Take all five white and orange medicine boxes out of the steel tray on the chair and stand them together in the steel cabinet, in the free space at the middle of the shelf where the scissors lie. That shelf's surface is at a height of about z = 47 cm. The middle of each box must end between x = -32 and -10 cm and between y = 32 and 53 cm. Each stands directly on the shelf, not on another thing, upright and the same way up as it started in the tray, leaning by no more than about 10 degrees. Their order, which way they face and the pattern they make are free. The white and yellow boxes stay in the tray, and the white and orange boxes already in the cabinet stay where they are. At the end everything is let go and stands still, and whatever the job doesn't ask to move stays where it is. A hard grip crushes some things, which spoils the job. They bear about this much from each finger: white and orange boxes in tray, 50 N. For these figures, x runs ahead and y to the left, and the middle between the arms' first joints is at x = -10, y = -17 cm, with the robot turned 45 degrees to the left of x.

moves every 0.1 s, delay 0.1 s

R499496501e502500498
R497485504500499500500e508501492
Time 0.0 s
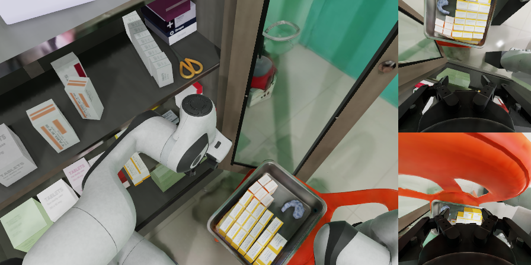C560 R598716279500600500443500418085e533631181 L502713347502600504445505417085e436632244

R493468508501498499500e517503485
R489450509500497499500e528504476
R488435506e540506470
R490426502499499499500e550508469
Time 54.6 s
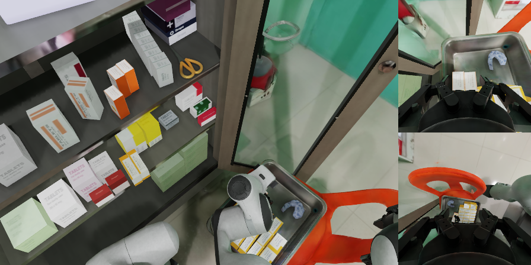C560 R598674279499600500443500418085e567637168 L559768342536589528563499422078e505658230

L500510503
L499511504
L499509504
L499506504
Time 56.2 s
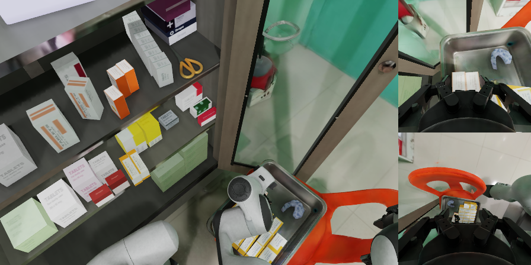C560 R598674279499600500443500418085e567637168 L559772343535589529562501422078e508663228

hold
hold
L500499499499500500460
L500499499499500500460
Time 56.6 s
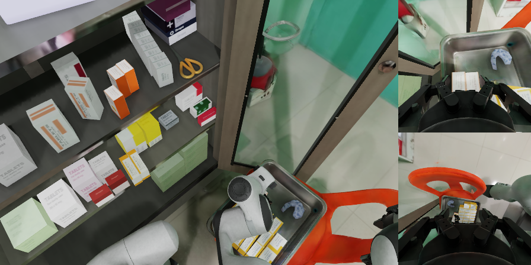C560 R598674279499600500443500418085e567637168 L559772343535589529563501422077e508663228

L500499499499500500460
L500498499499501500460
L499498499499501500460
L498500498499501500460
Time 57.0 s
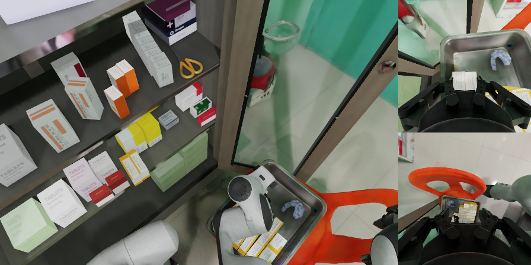C560 R598674279499600500443500418085e567637168 L559772343535589529563500422051e508663228

L500484499499501501460
L501468500498501501460
L503445501498500501490
L505427501498500500490
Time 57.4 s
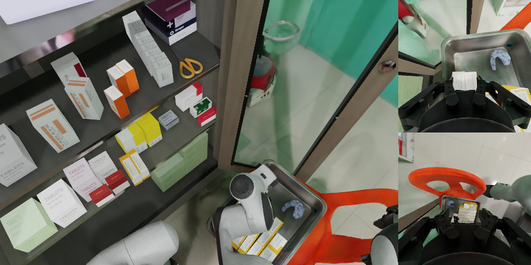C560 R598674279499600500443500418085e567637168 L559768344533590528562502422051e506661228

L503419500498499500490
L500418500497498500490
L490422504498494500490
L482425509499490500490
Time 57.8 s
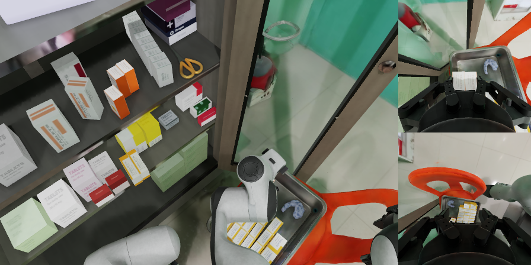C560 R598674279499600500443500418085e567637168 L560742346531591526563500423051e496653227

L469431516501484499490
L460434521503480499490
L452438524505477499490
L447441524505475500490
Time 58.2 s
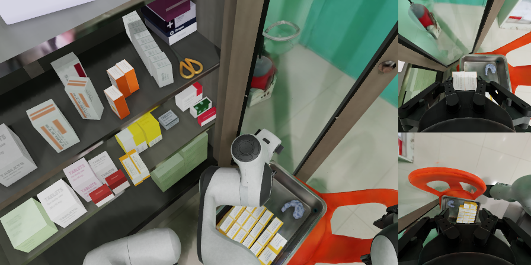C560 R598674279499600500443500418085e567637168 L551726352528592528574498432051e492651225

L444443520505473500490
L443442518505472501490
L444441515505471501490
L445440513504471501490
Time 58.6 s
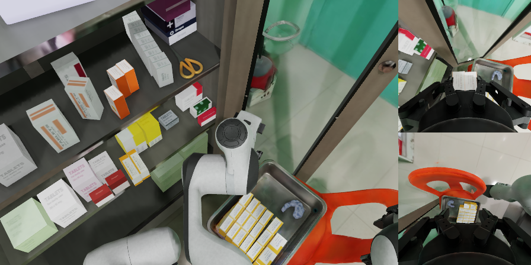C560 R598674279499600500443500418085e567637168 L534711359520592535589498454051e493656222

L449438509504471501490
L451437508503471501490
L453436506503471501490
L454437504503471502490
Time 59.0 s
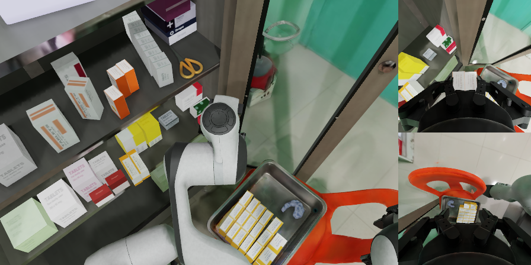C560 R598674279499600500443500418085e567637168 L517696363508592539598499481051e498660221

L455437503503471502490
L456437502502472502490
L457437501502472502490
L458437500501472501490
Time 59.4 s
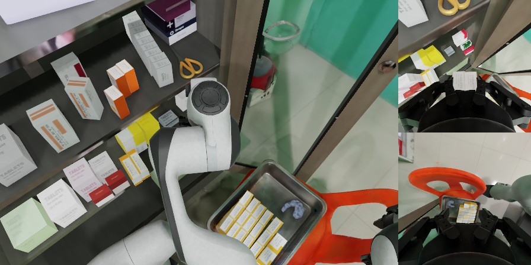C560 R598674279499600500443500418085e567637168 L501681365495592539599500511051e505661226

L459437499501472501490
L460438499501472501490
L460438500500472501490
L461438501500472501490
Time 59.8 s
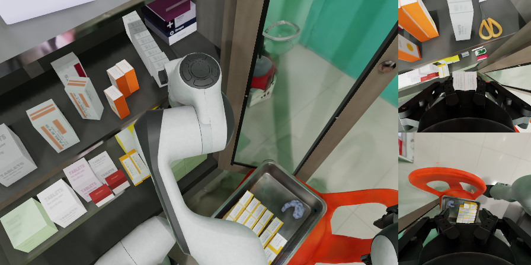C560 R598674279499600500443500418085e567637168 L484664364481592534590502543051e511659237

L465442502500475500490e508480544
L470446502500478500490
L484461502500486500490
L496473501501493500490
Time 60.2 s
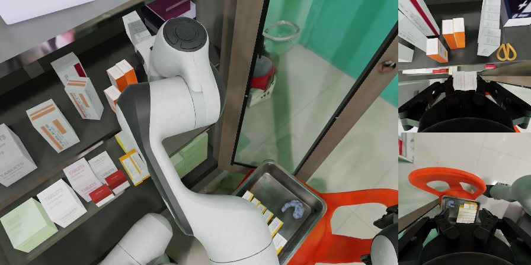C560 R598674279499600500443500418085e567637168 L471651364474593527577503563051e514654247

L506483500
L510488498
L510490498
L509491498
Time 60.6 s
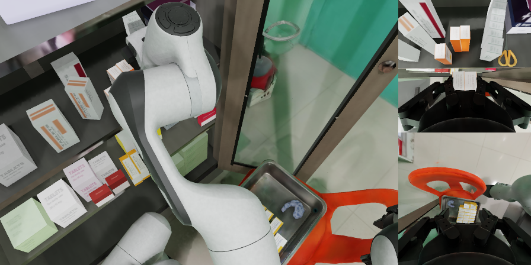C560 R598674279499600500443500418085e567637168 L471649365474593526576503565051e513652250

L508492498
L506495498
L504498498
L501501498
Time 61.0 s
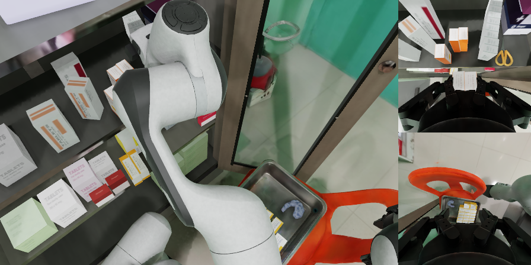C560 R598674279499600500443500418085e567637168 L473646365473592528576503565051e513652250

L499502499
L498502499
L498502499
L498502499
L499502499
L499502499
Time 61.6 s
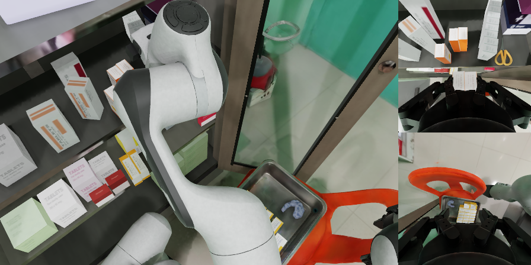C560 R598674279499600500443500418085e567637168 L473646364473592528576503565051e513652250

hold
hold
hold
hold
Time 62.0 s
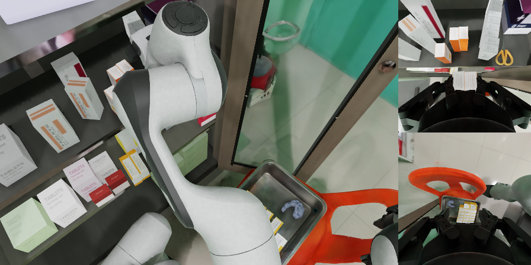C560 R598674279499600500443500418085e567637168 L473647364473592527576503565050e513652250

hold
hold
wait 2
L492502511501500501490
L484504521502500502490
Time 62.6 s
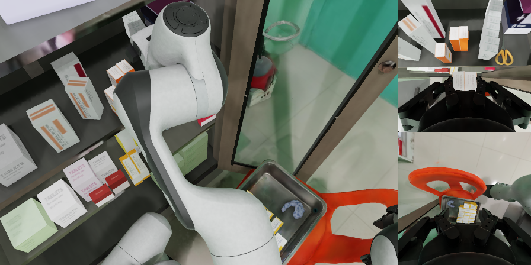C560 R598674279499600500443500418085e567637168 L473647364473592528576503565050e513653249

L475507532502500503490
L471509537502501503490
L473508536
L476508533500501502490
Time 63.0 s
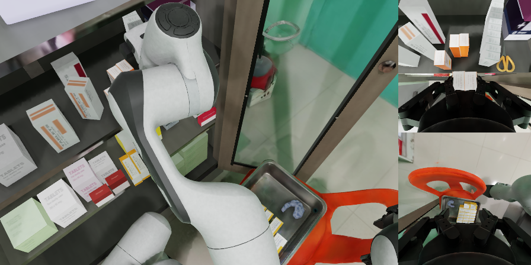C560 R598674279499600500443500418085e567637168 L467648370471591531576502565050e513652251

L481506529501500502490
L485505525
L488504522
L490503519
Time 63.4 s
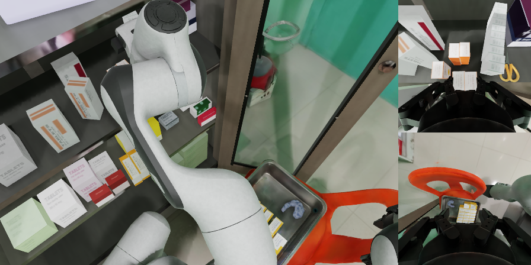C560 R598674279499600500443500418085e567637168 L461651376470590532576502565050e513650255

L492502517500501502490
L493504515
L494506513
L494508512
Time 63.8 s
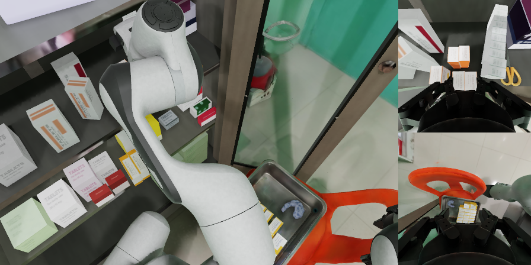C560 R598674279499600500443500418085e567637168 L460652379469590532576503565050e513649256

L494509512
L495507511
L496505510
L498502510
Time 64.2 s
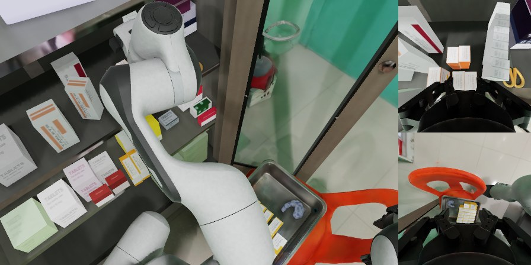C560 R598674279499600500443500418085e567637168 L459654379469590532576503565050e513649257

L498501509
L499500509
L499500509
L499500508
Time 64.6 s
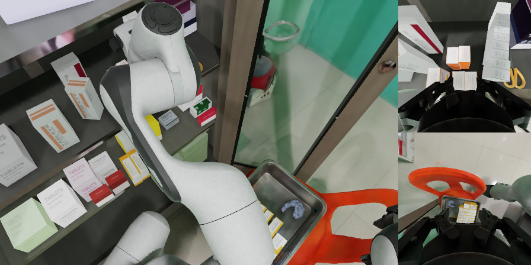C560 R598674279499600500443500418085e567637168 L458654380468589532576503565050e513649257

L499500507
L500499505
L501499503
L502499502
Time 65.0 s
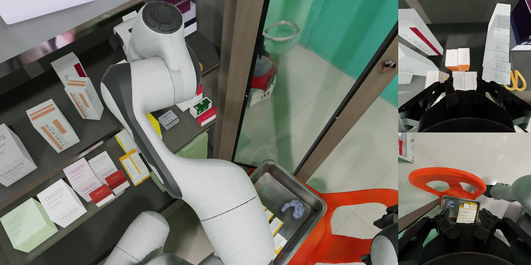C560 R598674279499600500443500418085e567637168 L458654382468589532576504565050e513649258

L502499500
L502499499
L502499499
L502499498
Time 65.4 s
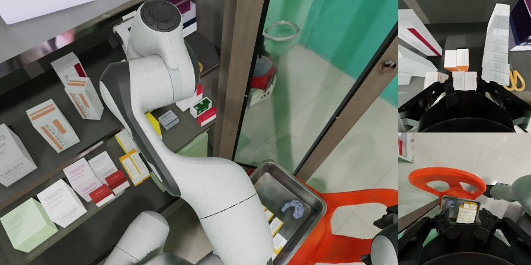C560 R598674279499600500443500418085e567637168 L458654382469589532576503565050e513648259

L502500498
L501500498
L501501498
L501501498
L501501498
L501500498
hold
L501500498501500500526
L500499499501500500526
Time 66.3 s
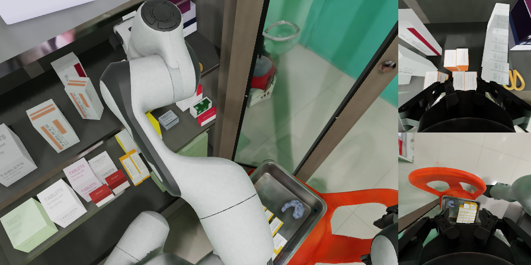C560 R598674279499600500443500418085e567637168 L458654382469589532576504565050e513648259

L501499498501500500526
L501499498501500500520
L508491489501500500512
L515483480
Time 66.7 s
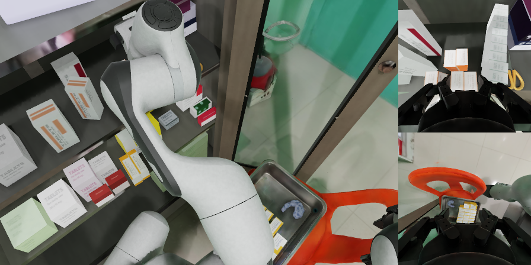C560 R598674279499600500443500418085e567637168 L459653382469589532576504565076e513649258

L526470467
L534461458
L533460458
L530463461
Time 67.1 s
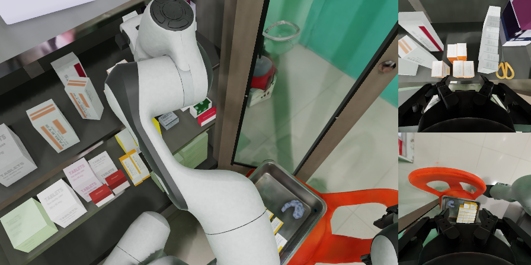C560 R598674279499600500443500418085e567637168 L468644372470589534577502563076e514651254

L516476474
L504489486498497501500
L496498495498497501500
L492502499498497500500
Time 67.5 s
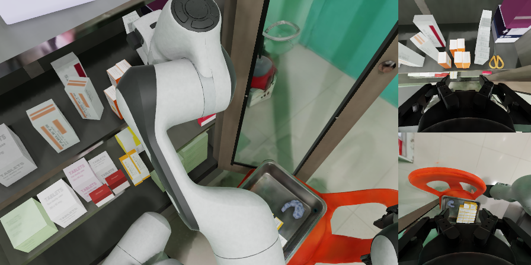C560 R598674279499600500443500418085e567637168 L474637366470589535578502563076e514652251

L492502499498497500500
L492502499498497500500
L493502500
L496501501
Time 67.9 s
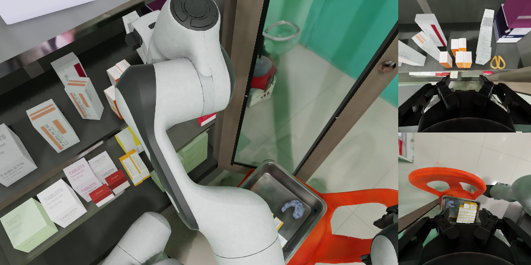C560 R598674279499600500443500418085e567637168 L473638365469589533577502564076e514652251

L498500501
hold
hold
L502499500
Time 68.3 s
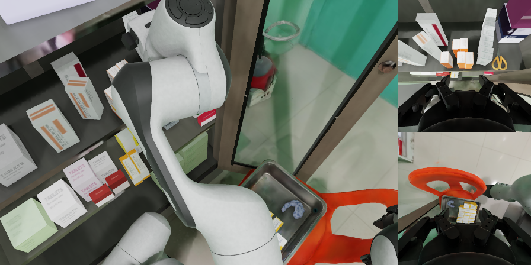C560 R598674279499600500443500418085e567637168 L471638366469590532576502565076e513651251

L502499500
hold
hold
hold
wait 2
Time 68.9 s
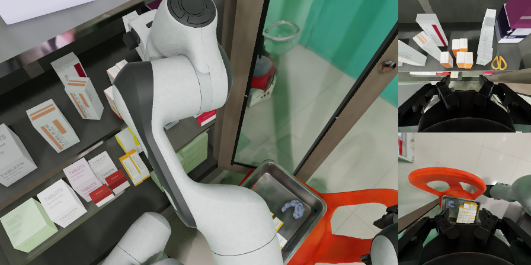C560 R598674279499600500443500418085e567637168 L472638366469589533576503565076e513651251

hold
hold
hold
hold
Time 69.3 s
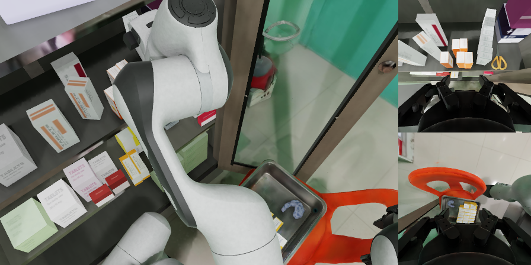C560 R598674279499600500443500418085e567637168 L472638366469589532576503565076e513651251

hold
hold
hold
hold
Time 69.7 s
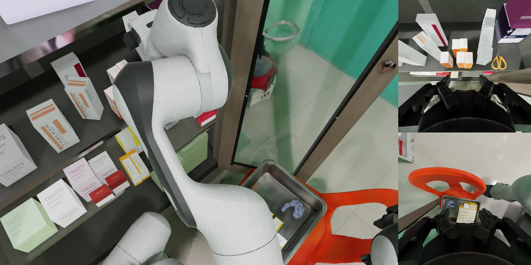C560 R598674279499600500443500418085e567637168 L472638366469589532576503565076e513651251

done
